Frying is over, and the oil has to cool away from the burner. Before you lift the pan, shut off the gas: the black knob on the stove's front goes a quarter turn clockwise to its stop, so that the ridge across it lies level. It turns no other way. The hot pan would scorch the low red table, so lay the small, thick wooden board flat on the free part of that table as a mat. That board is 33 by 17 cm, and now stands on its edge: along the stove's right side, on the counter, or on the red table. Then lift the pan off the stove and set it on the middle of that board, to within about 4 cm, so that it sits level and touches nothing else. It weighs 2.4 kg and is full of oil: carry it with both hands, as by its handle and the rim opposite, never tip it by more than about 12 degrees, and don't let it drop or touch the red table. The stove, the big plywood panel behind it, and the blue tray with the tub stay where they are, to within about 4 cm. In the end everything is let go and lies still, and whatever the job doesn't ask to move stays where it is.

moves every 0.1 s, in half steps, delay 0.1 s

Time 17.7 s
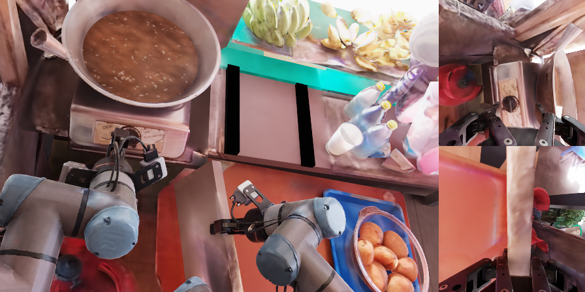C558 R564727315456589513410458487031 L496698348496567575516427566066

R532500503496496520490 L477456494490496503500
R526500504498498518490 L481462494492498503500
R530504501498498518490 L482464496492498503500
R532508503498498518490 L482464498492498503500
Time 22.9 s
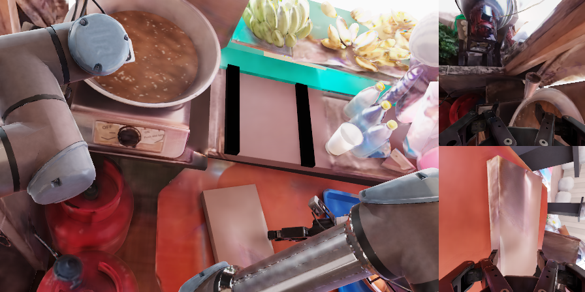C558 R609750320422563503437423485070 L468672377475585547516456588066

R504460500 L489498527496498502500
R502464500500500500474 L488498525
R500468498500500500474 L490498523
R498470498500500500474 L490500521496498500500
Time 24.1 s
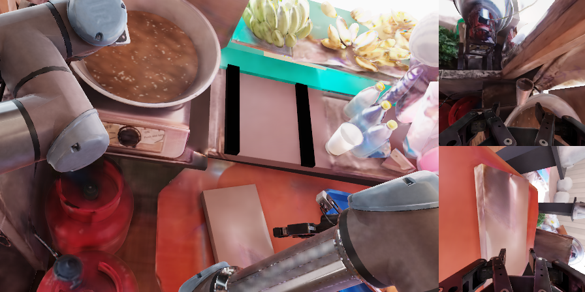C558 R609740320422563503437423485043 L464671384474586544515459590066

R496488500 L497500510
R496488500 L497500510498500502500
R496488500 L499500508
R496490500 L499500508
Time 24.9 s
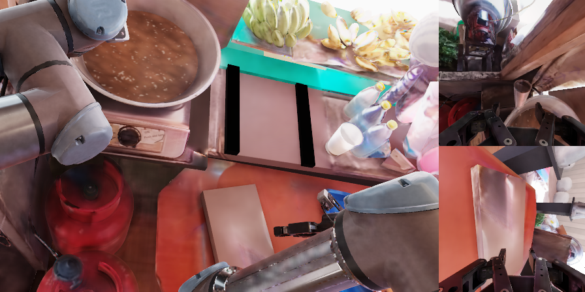C558 R608737319422563503437423485043 L463671386473586543515460590066

R498490498 L499500506
R498490498 L499500506
R498492500 L499500508
R498492500 L499500508
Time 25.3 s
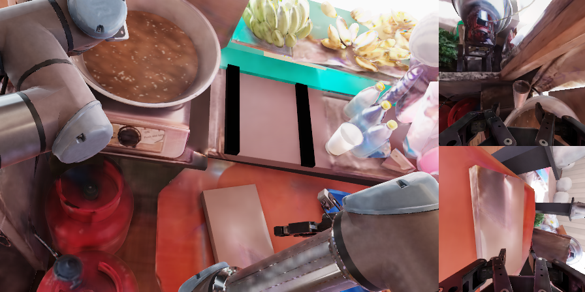C558 R608736319422563503437423485043 L463671386473586543515460590066

R498494500 L499500506
R498494500
hold
hold
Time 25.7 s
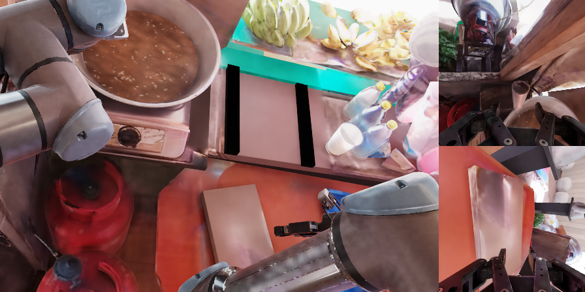C558 R607735319422563503437423485043 L463671387473586543515460590066

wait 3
R505498510
R516492537500498496500
R532482581499498490500
R543470639498496484500
R545452699500496478500
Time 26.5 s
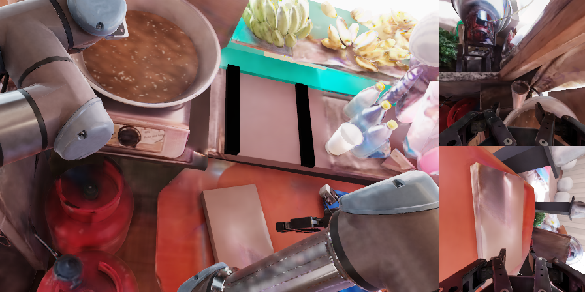C558 R610734325424565502436425485043 L463671387473586543515460590066

R533430758504494476500
R518440715504496480500
R490420752506494479500
R451400784508494481500
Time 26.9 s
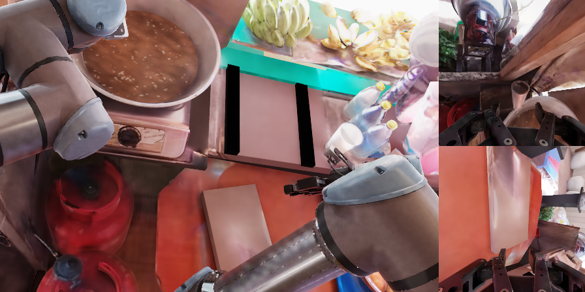C558 R614726352430572502429432483043 L463671387473586543515460590066

R452418732509494485500
R409396764511494487500
R422422692509496491500
R379398723511494491500
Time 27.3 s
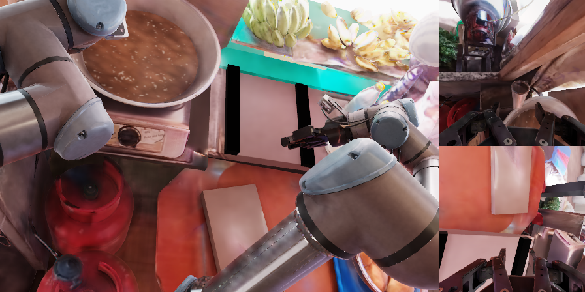C558 R607715383435576503425437479043 L463671387473586543515460590066

R401422664509496493500
R356398693512494495500
R316380702514494497500
R343400664512494499500
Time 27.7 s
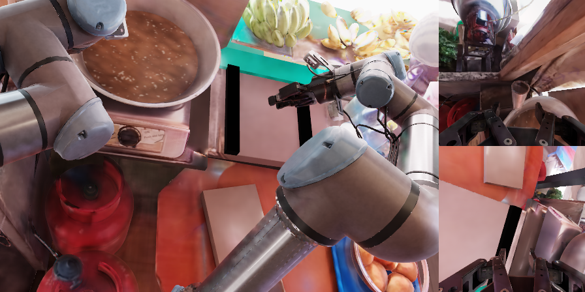C558 R593703406438578505424441474043 L463671387473586543515460590066

R315390662514494501500
R309392643512492501500
R347418605510494501500
R356424588508494501500
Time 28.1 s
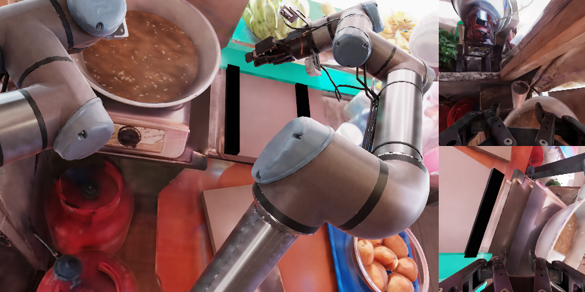C558 R571690425438578508424442469043 L463671387473586543515460590066

R387444563506496501500
R422462542
R450478527
R473490515
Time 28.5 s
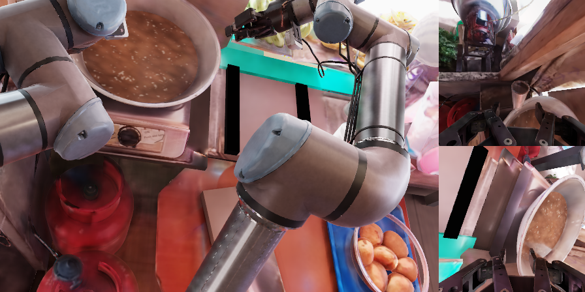C558 R558683432437577509425443466043 L463671387473586543515460590066

R489498507
R496502504
R498504502
R500504502
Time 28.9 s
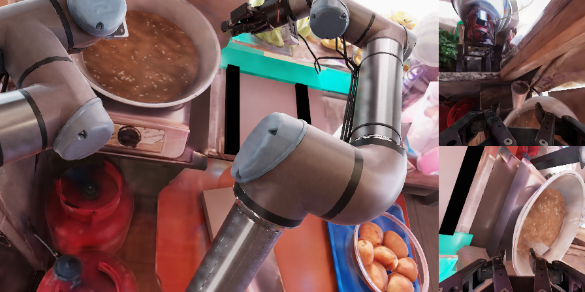C558 R557682433437577509425443466043 L463671387473586543515460590066

R500504502
hold
hold
hold
hold
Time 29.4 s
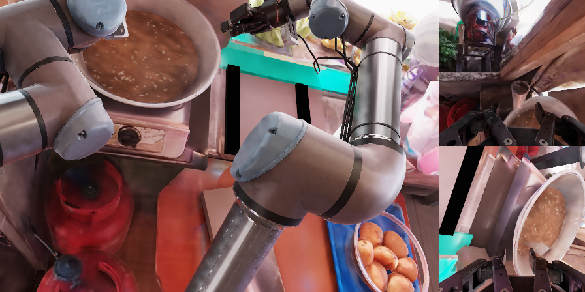C558 R557683433437577509425443466043 L463671387473586543515460590066

hold
R495506507 L497508508498498500500
R487512511500498500500 L493516515
R480518518 L490524523
R474522523 L489530529498496500500
R470526525500496500500 L487534531
R472524523 L489532527
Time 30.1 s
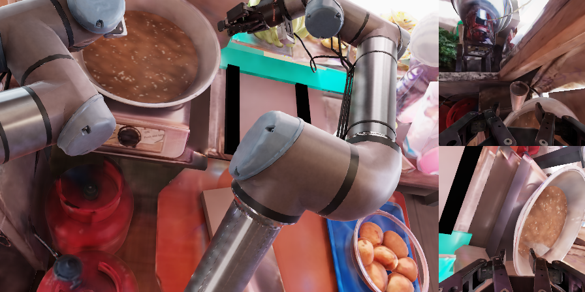C558 R554685435437577508426443466043 L462674390472586542514460591066

R474524519 L488534525
R475524512 L488534521
R479524508 L488534519
R480522504 L490532517
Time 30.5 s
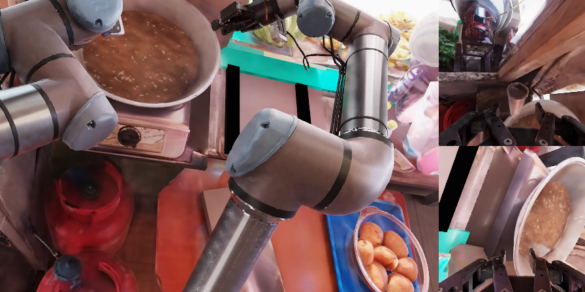C558 R551688437437577507426443465043 L461677393472586542513461591066

R482522502 L489530515
R482522502 L491528513
R484520502 L491524511
R486518501 L493522511
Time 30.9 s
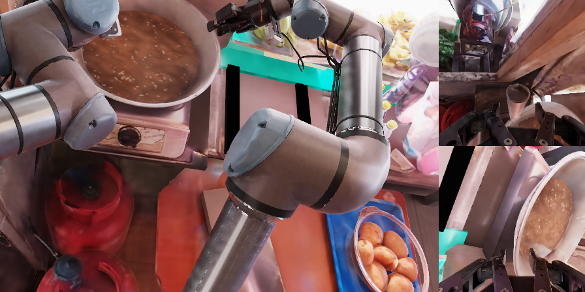C558 R549690438437577507426443465043 L459681395472586542513461591066

R488516501 L493520509
R488514499 L495518509
R488514499 L495518509
R490512499 L495516509
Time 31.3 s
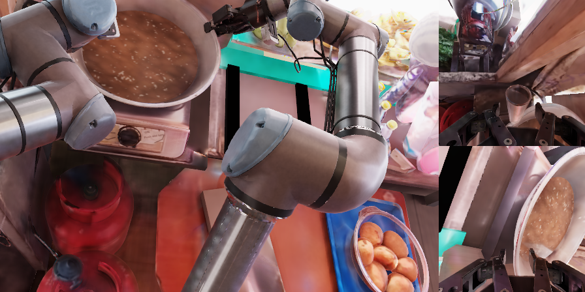C558 R548692438437577507426443465043 L459683396472586542513461591066

R490512499 L495514507
R492510501 L495514507
R492510501 L496512504
R494508501 L496512504
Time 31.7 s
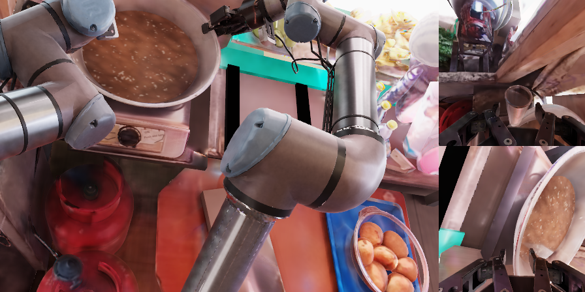C558 R547693438437577507426443465043 L458685396472586542513461591066

R494508499 L496510504
R494508499 L496510504
R494508499 L496510504
R494506499 L496508504
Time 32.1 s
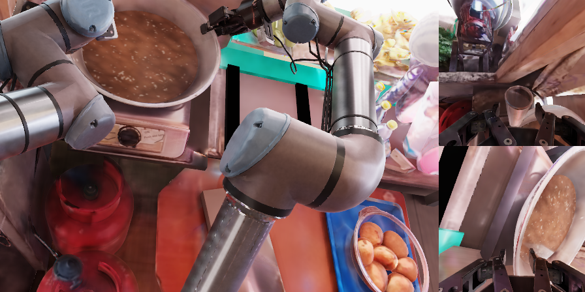C558 R546694438437577507426443465043 L458686397472586542513461591066

R494506501 L496508504
R494508501 L496508504
R494508501 L496510504
R494508499 L496510504
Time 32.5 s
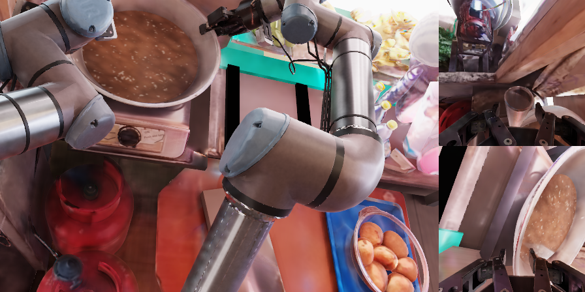C558 R546695438437577507426443465043 L458686397472586542513461591066

R494508499 L496510504
R494508499 L498510504
R496506498 L498508502
R496504500500500502460 L498506502500498500460
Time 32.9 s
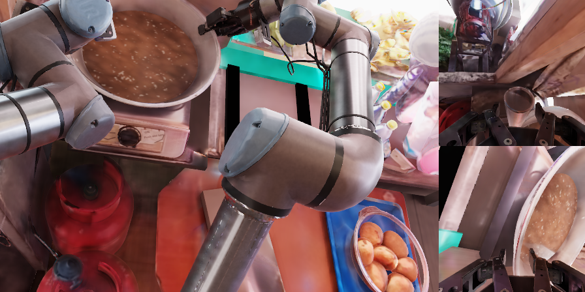C558 R545695438437577507426443465043 L457687398472586542513461591066

R498504500500500502460 L498504500500498500460
R498504500500500500460 L498502500500498500460
hold
R500502498500500500466 L498502500500500500460
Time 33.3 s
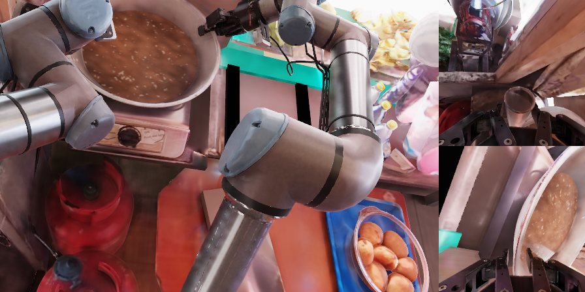C558 R545696438437577508426443465019 L457688398472586541513461591040

R500500498500500500481 L498502500500500500461
R496496498500500500488 L502500502500500500466
R498496498500500500488 L502500502500500500466
R498496498500500500488 L502500502500500500466
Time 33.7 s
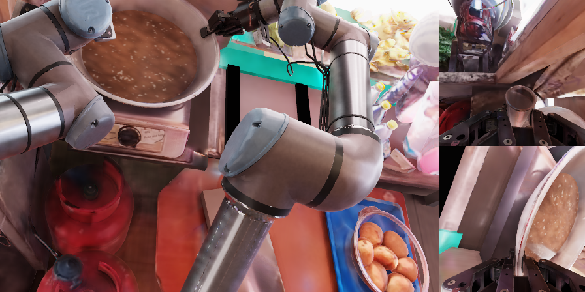C558 R545696438437577508426443464012 L457688398471586541513461591035

R498496498
R498496498
R498496498
R498496498
R498496498
R498496498
R498496498
R498496498
R498496498
R498496498
R498496498
R498496498
R498496498
R498496498
R498496498
R498496498
R498496498
R498492498 L502496500
R498486498 L502490500
R499476494 L506480495
R503466492 L507468493
R509456487 L513460487
R514448483 L519456484
R516450480 L522456482
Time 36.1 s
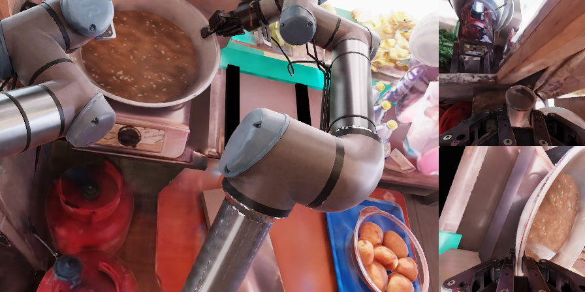C558 R545694437437577507426442465012 L457685396471587541513461591035

R514458483 L520464482
R513468485 L519474484
R511474487 L515480489
R509478489 L513484491
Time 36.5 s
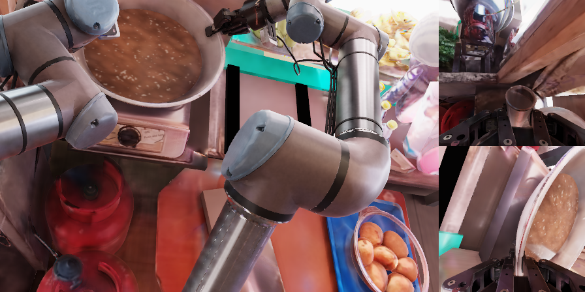C558 R547691435437577507426443465012 L459682394471586541513461591035

R507482491 L511486493
R505482493 L511488493
R505484493 L510488495
R505484493 L510490495
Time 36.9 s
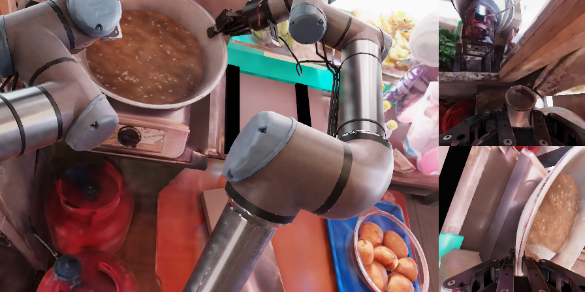C558 R548690434437577507426442465012 L460681393471586541513461591035

R505484493 L510490495
R505484493 L510490495
R505484493 L510490495
R505484493 L510490495
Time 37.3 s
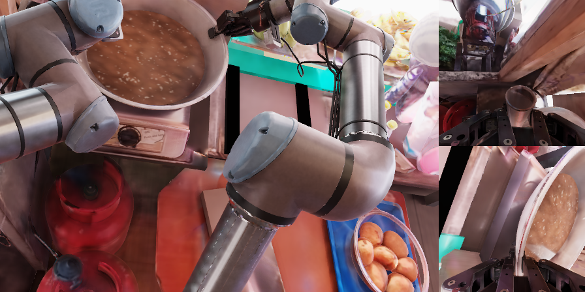C558 R549690433437577507426442465012 L461681392471587541513461591035

R503484494 L510490495
R503484494 L510490495
R503484494 L510488495
R504484496 L508490497
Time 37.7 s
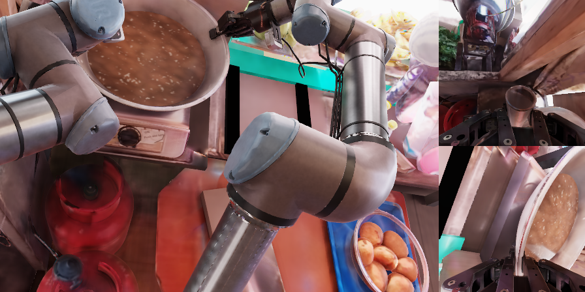C558 R549689432437577507426443465012 L461681392471586541513461591035

R502486498 L508490497
R502486500 L506492499
R500486500 L506492501
R500486500 L506492501
R500488500 L506492501
R500488500 L504492502
